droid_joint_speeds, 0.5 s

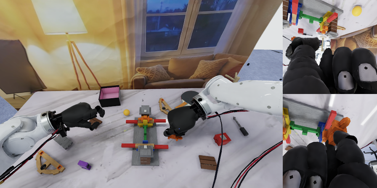R joints 0 -48 -33 -75 -56 -57 -40, 401 -130 161, -27 6 -96, -28 -96 2, 10, tips -49 -119 188, -39 -136 193, -50 -116 104, -25 -109 113, -14 -106 107. L joints 78 -36 -62 -89 40 -43 10, 452 168 198, -3 -76 -65, 86 -36 38, 20, tips -18 123 206, -7 139 204, -23 116 122, -2 109 119, 11 106 112. Camera 164 -9 619, 72 1 -69, 0 -100 -2

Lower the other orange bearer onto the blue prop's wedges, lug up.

[0.08, -0.50, -0.26, 0.22, 0.01, 0.08, -0.32, 1.00, 0.000, 0.000, 0.000, 0.000, 0.000, 0.000, 0.000, 0.000, 0.000, 0.000, 0.000, 0.000, 0.000, 0.000, 0.000, 0.00, 0.00, 0.00, 0.00, 0.00, 0.00, 0.00, 0.76, 0.000, 0.000, 0.000, 0.000, 0.000, 0.000, 0.000, 0.000, 0.000, 0.000, 0.000, 0.000, 0.000, 0.000, 0.000]
